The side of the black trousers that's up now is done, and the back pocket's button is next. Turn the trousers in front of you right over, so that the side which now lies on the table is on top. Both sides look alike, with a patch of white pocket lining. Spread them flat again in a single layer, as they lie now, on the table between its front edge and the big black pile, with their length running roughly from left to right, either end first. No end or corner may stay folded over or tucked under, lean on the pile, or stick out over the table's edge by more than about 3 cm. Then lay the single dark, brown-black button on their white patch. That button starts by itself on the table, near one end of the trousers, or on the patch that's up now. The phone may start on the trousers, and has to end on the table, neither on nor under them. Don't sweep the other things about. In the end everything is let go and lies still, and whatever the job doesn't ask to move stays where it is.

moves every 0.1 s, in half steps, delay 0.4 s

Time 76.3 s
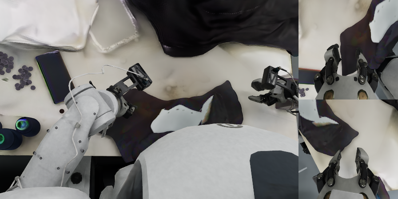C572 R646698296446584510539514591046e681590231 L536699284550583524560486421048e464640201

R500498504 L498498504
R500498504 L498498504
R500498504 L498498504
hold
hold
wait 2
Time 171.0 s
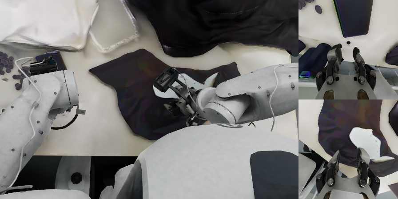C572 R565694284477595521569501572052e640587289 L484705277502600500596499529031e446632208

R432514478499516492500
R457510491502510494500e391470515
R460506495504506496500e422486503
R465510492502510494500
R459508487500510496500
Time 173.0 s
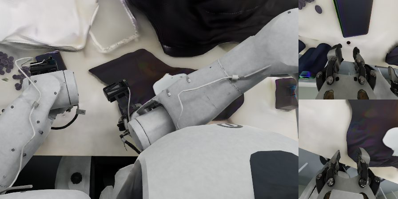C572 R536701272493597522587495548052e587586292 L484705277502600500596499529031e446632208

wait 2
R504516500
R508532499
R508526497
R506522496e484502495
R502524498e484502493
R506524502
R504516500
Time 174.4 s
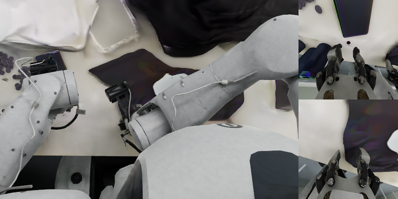C572 R537709273493597522588495548052e584589291 L484705277502600500596499529031e446632208

R500512498
R500508498
R500504496
hold
hold
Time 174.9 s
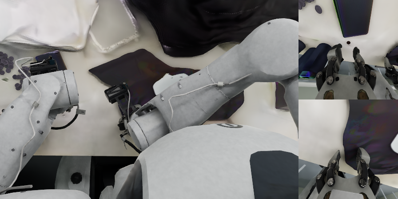C572 R537712273493597522588495548052e584591290 L484705277502600500596499529031e446632208

hold
hold
R500502498498500500479
R500504498498500500479
R498504498498500500460
R500504496498500502465
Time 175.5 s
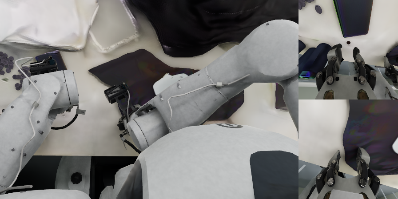C572 R537713273493597522588495548052e583592290 L484705277502600500596499529031e446632208

R504504498500500500478
R506496498500500500492
R506496498500500500493
R504498500500500500493e504506500
R500500500
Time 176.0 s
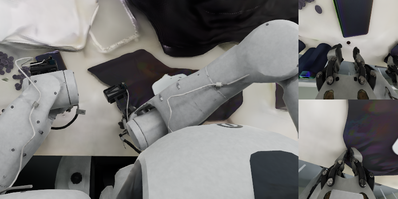C572 R537713273493597522587496549009e583592290 L484705277502600500596499529031e446632208

hold
hold
hold
hold
hold
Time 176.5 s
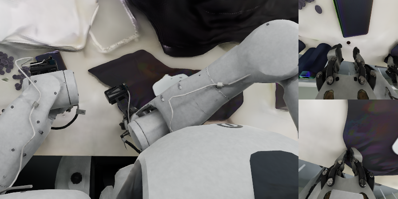C572 R538713272493597522587495549009e584592290 L484705277502600500596499529031e446632208

hold
hold
R500500500500500500514
R500500500500500500513
R500500500500500500509
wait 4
R502504502
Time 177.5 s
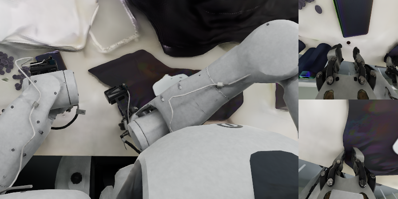C572 R537713272493597522587496549020e584592290 L484705277502600500596499529031e446632208

R502506502
R502508500
R502510500
R502510500500500500493
R502508500500500500493
R502504500500500500482
R502502498498500500485
R502498498498500500492
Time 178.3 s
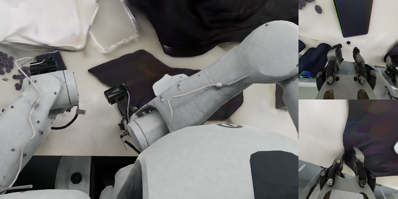C572 R537713272493597522587495549018e584593290 L484705277502600500596499529031e446632208

R502498498500500500492
R502498498500500500493
hold
hold
hold
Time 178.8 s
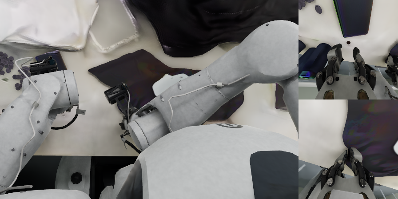C572 R537713272492597522587496549009e584593290 L484705277502600500596499529031e446632208

hold
R502494500
R504488502
R504480504
R504474506
R502472506
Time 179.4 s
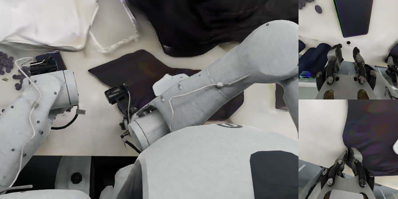C572 R538713272493597522587496549009e585592290 L484705277502600500596499529031e446632208

R503474508
R501480508
R500486506
R498492504
R498496504e492490499
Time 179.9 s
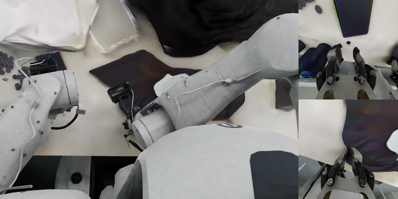C572 R539707272493597521587496549009e586588292 L484705277502600500596499529031e446632208

R496498504e492492499
R498500504
R498500504
R498500504
hold
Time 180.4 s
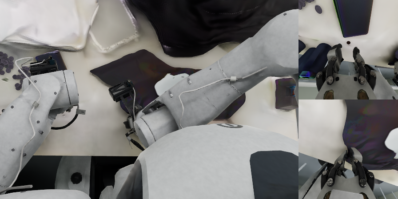C572 R540706273493597521587496549009e587586292 L484705277502600500596499529031e446632208

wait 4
R498508500
R496518498
R493528492
R491532489
R491526489
R491520491
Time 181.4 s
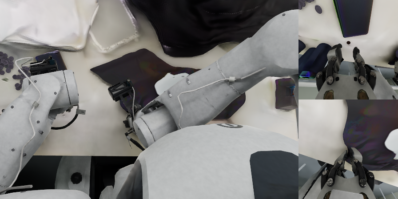C572 R539707274493597523587495549009e586587291 L484705277502600500596499529031e446632208

R495510492498500500523
R497504492498500500523
R497502492498500500517
R500502494
R500500494
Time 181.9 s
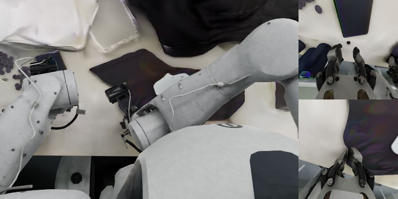C572 R538713273493597523587495549013e584591290 L484705277502600500596499529031e446632208

R500500494
R500500496
R500500496
hold
R500486498
R500470498
R507454508502498502505
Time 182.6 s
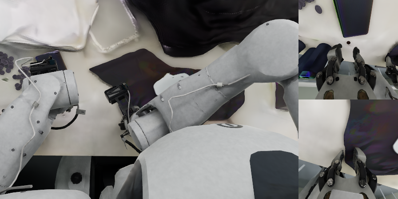C572 R538713273493597522587495549030e584590290 L484705277502600500596499529031e446632208

R513444513502496502505
R538452522502488504506
R554462528502482506500
R556476526502486502500
R556480528504486504500
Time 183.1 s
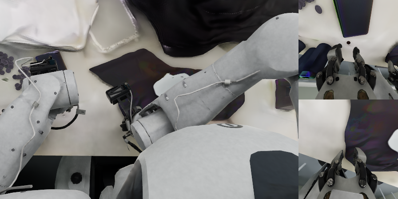C572 R539705272492597521586496550034e587585292 L484705277502600500596499529031e446632208

R562482530502482506500
R576482533502480504500
R550488525504488502500
R552488523504490502507e540474501
R558484524502482506507e550466499
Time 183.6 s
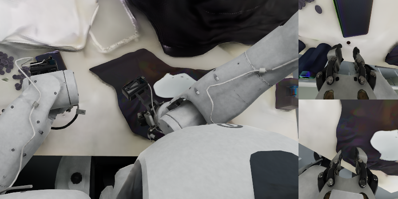C572 R551698277482596520577501563037e596573294 L484705277502600500596499529031e446632208

R576482533502482504500
R550488525502490502500
R550488525504490502500
R558484524502482506500
R576482533504482504500
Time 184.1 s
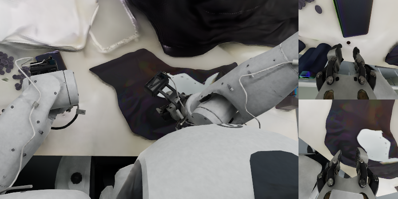C572 R565695282474595518566504575044e606563294 L484705277502600500596499529031e446632208

R550488527504490502500e532478492
R550490523504492502506e534482492
R560486522502486504506
R578484527504484504500
R550490523504490502500
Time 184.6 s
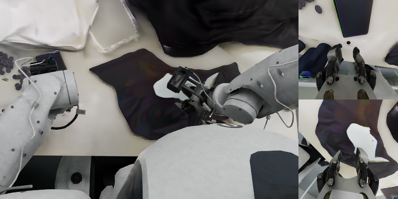C572 R578692287468594516556505583044e613555291 L484705277502600500596499529031e446632208

R551492519504492500500
R561488514506488502500
R579488519506488500500e543486487
R551492513504492500500e533492490
R551492515506494500500
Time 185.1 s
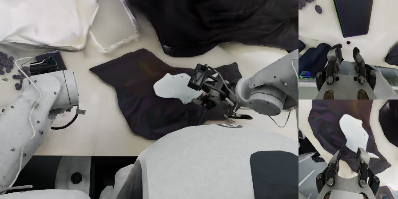C572 R590689290462592512544507589049e619551289 L484705277502600500596499529031e446632208

R563490512506488502500
R579490515506488500500
R551494513504494500500
R551492511504494500506e527496490
R563490510504488502506e535498488
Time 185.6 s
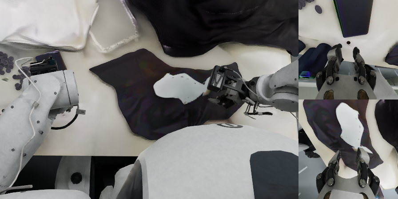C572 R605687291460591511534504594049e625549287 L484705277502600500596499529031e446632208

R579488515506488502500
R551492513506492500500
R551494511504492500500
R561490510504488502500
R581490511506488500500
